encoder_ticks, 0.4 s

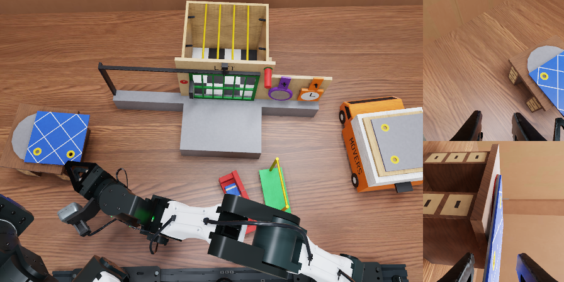R joints 72 132 78 45 17 -87, 238 330 131, 56 82 -13, 8 11 99, 35. L joints 50 39 64 -65 0 0, 125 402 299, 49 59 -64, 78 -63 0, 21. Camera 32 31 893, 33 0 -94, -2 -100 0
2871,3552,2940,2564,2239,1055,35,2622,2488,2771,1313,2046,2043,21

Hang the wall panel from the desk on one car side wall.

2862,3584,2983,2547,2226,1044,34,2622,2487,2771,1313,2046,2043,21
